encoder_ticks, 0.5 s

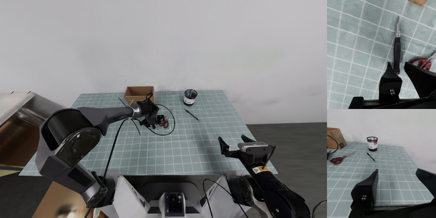R joints -2 1 1 8 25 -12, 175 -287 125, 93 1 -37, 5 -100 8, 100. L joints -36 107 -66 13 47 -65, 311 106 25, 17 6 -98, 34 -94 0, 38. Camera 19 30 564, 61 1 -79, 0 -100 -2
2026,2056,2055,2141,2328,1915,100,1636,3264,1299,2199,2584,1307,38

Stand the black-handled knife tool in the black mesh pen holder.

2026,2056,2055,2141,2328,1915,100,1644,3279,1302,2202,2564,1302,31
